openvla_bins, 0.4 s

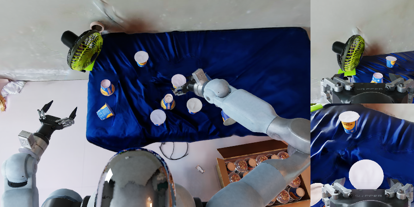R 113 -100 1277, -43 -17 89, 77 -58 26, 96. L -360 0 1037, 27 -71 65, 96 25 -13, 104. Camera 1159, 0 -41 -91

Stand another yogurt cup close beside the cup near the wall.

128 128 128 128 129 130 135 128 128 128 128 128 128 255
